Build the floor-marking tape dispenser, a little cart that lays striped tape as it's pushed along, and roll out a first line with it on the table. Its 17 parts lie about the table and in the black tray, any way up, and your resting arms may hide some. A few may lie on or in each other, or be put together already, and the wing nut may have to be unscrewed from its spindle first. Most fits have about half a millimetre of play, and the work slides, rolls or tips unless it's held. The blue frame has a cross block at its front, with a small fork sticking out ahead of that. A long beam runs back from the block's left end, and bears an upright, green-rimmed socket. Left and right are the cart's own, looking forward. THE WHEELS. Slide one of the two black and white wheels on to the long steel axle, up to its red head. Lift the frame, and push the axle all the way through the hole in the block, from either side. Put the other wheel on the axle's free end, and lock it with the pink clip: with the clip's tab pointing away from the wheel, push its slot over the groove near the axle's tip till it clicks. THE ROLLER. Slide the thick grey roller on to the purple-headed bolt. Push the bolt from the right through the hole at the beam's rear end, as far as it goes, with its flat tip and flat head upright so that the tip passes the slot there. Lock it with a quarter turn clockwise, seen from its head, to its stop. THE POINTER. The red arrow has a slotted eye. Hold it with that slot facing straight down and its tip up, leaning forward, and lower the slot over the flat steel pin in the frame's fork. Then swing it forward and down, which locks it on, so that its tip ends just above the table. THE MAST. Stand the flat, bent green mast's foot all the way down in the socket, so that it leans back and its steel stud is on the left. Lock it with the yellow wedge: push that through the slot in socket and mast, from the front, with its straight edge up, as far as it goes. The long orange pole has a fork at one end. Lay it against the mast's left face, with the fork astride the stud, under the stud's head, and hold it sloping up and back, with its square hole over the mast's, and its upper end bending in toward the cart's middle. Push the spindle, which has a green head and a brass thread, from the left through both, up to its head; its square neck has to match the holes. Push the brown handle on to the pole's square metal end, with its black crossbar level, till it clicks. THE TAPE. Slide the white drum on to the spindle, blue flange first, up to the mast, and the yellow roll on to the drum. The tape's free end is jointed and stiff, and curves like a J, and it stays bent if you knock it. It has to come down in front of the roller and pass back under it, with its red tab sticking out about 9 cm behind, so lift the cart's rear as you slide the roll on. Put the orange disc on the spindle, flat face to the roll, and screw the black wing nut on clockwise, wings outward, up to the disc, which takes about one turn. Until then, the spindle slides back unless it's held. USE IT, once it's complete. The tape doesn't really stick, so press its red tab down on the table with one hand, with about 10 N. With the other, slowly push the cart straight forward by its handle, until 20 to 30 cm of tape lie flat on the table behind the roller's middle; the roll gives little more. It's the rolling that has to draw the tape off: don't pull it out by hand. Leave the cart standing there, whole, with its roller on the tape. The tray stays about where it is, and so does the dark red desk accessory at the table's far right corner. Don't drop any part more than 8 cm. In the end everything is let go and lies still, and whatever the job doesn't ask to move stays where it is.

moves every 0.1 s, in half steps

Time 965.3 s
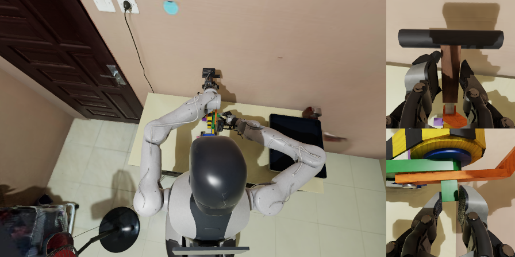C570 R538770373434547558508427567021e633705288 L524736413506554584600495497023e455695314

hold
hold
hold
L500510490
L500518480
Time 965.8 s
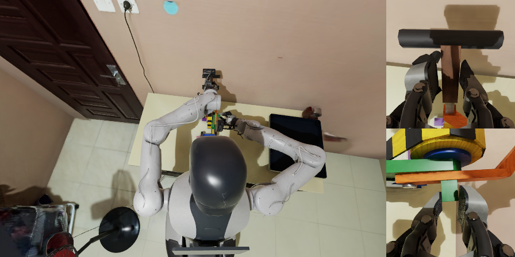C570 R538770373434547558508427567021e633705288 L524736412505553585600495496023e455695314

L500520480
L499516484
L499516486
L501518484
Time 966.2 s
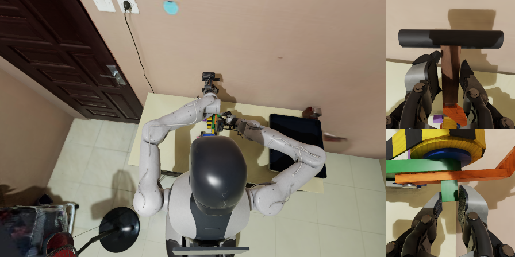C570 R538770373434547558508427567021e633705288 L524739409506553585600495497023e453695314

L499514486
L500510490
L500510490
L500510490
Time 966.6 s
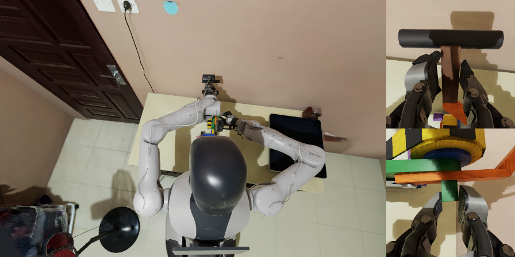C570 R538770373434547558508427567021e633705288 L524740407505552585600495497023e453692313

L500512490
L500512492
L500512492
L502512491
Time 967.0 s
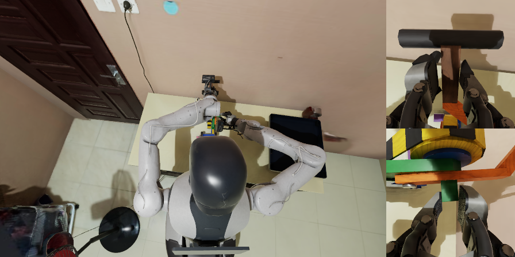C570 R538770373434547558508427568021e633705288 L524740407505552585600495497023e452691313

L503512493
L503512493
L503512493
L503512493
L503512493
R500500502500500500514 L503512493
R500500502500500500508 L503512493
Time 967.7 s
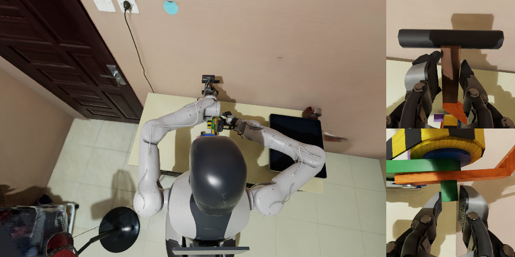C570 R538769373433546558508426567025e633705288 L524740407505552585600495497023e452691313

R500500502500500500506 L503512493
R502504498 L501510494
R502504498 L501510494
R502504500 L501510494
R502504500500500500505 L501510496
R504504497500500500505 L501510496
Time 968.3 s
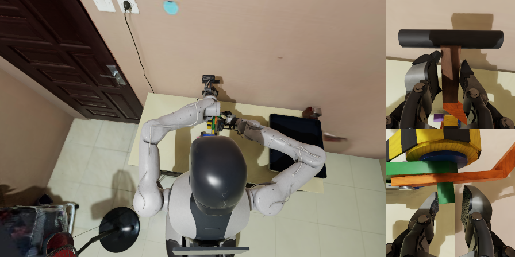C570 R538769373433546559508426567032e633705288 L524741407506552585600495496023e452691313

R519494484 L501510496
R535484469 L501510496
R551498468497494493496 L499508496e506480497
R558516473493486487500 L499508496e507476497
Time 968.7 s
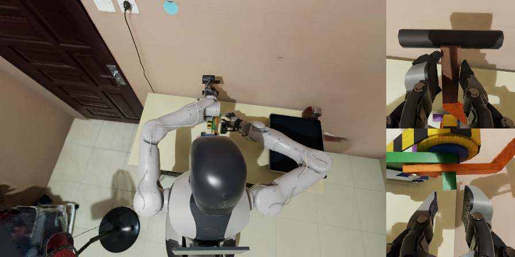C570 R544767368431548555503427568031e637704282 L524741407506553585600494496023e453689313

R561540486490478481489 L498488478509500502490
R557556497492472479491 L501470461519500502490
R555564502492472477488 L503458455521500502490
R553568500489472476492 L502446459523500504490
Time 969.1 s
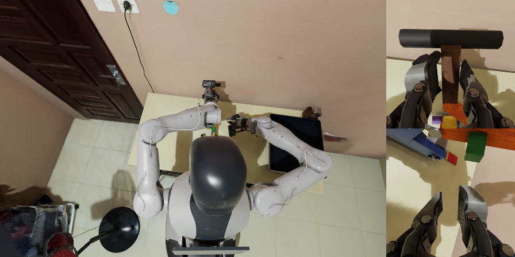C570 R554776366429560537478432570018e636702283 L524736399505544590600496497023e453681311

R551566500489470476489 L509442460525504503490
R551566498489470476493 L512444459525506503490
R551568498489470476488 L533464471516520501490e508454480
R552570496489470476492 L554478484510534500490
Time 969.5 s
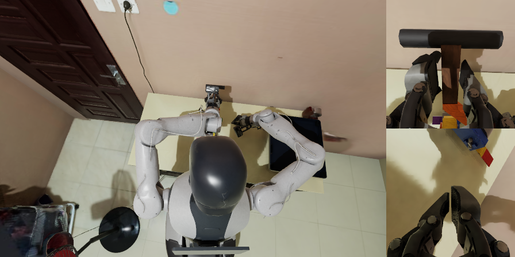C570 R563787366433572517453441565001e631701291 L530730391515533593599497485023e454672308

R532548496493484483500 L559482489506538501490
R514524497497496493500 L559486489504538499490
R505512495 L556488483504538499490e502476487
R505512495 L553488482504538499490e500482490
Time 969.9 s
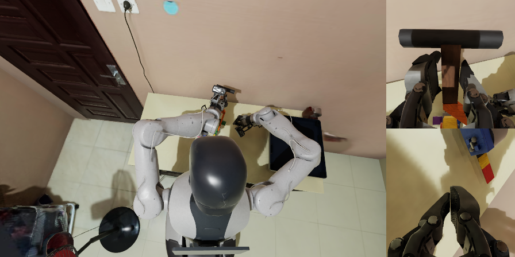C570 R565790367436575513447444563000e628701294 L543729387542532585590496457023e454667305

R505512493 L552488476504538499490
R505510495 L550488474504538499490
R505510495 L545488471504536499490
R505510495 L543488471502536500490
